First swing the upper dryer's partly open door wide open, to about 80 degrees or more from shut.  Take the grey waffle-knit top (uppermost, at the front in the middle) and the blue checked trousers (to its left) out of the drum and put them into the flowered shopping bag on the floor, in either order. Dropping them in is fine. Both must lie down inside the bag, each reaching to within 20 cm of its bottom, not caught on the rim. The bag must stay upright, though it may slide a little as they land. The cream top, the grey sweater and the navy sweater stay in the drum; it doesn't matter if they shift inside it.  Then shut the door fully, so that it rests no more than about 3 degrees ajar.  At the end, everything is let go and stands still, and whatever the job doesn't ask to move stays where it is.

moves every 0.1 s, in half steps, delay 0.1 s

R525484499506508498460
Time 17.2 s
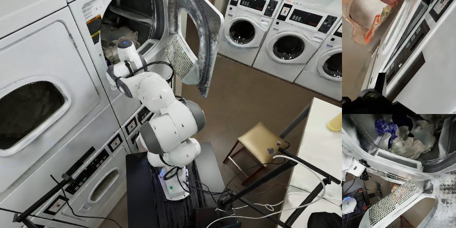C555 R449709441502599513400502504088e499625324

R551468498514514498460
R588446497524524496460
R618428493531532494460
R634418489537536490460
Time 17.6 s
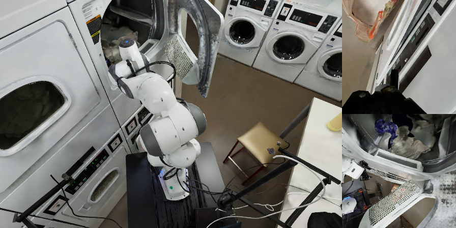C555 R456704442504598519401502512055e500626318

R638416483539538490460
R640420481538538488460
R638422483538538488464
R639424485538538486474
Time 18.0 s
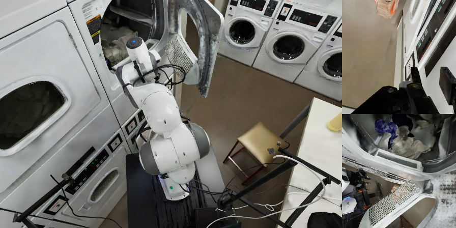C555 R475691441514593533405504530016e499631304

R637424486537538484484
R637424486535538482493
R636424488535538482500
R636424488534538480500
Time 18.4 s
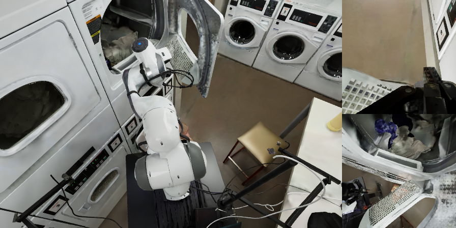C555 R494680440528586543412505547000e495637294

R634424489534538480500
R632426489532536479500
R630426490530534479500
R614440492526528481500
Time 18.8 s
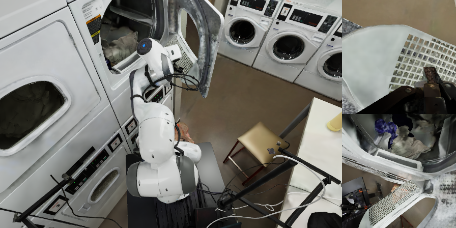C555 R513669439543576549422505562000e489641289

R598452496521524484500
R579468499515518488500
R568478504512512491500
R562486508509508494500
